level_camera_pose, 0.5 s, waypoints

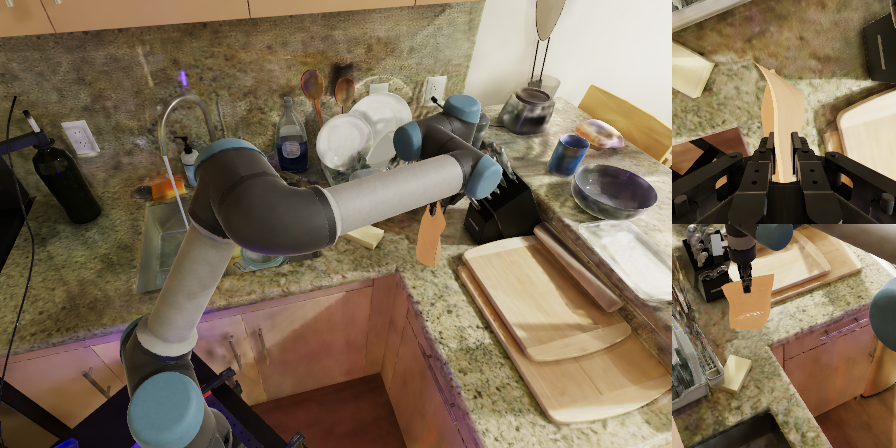R 265 669 746, 0 100 0, 100 0 -3, 12. Camera 854, 0 69 72, 100 0 0
R566667437500600500600500497012

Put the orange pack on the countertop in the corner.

R566672437500600500600500497004
